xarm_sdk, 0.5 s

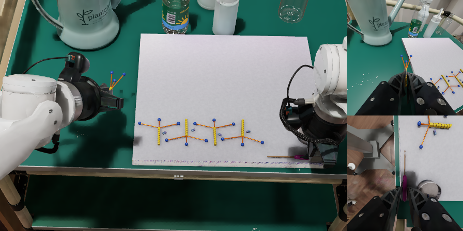R 516 -236 30, 0 0 -100, 100 2 0, 18. L 601 162 84, 64 -32 -70, -26 -95 19, 4. Camera 26 14 870, 56 1 -83, 4 -100 1
right.set_servo_cartesian([516.1, -236.0, 30.1, -179.7, -0.1, 91.0])
right.set_gripper_position(180)
left.set_servo_cartesian([601.4, 161.5, 83.5, 164.4, -43.7, -4.5])
left.set_gripper_position(39)

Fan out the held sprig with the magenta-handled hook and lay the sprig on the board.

right.set_servo_cartesian([516.0, -236.1, 36.2, -179.7, 0.0, 91.0])
right.set_gripper_position(0)
left.set_servo_cartesian([591.6, 116.2, 97.2, 154.2, -42.8, 6.2])
left.set_gripper_position(0)
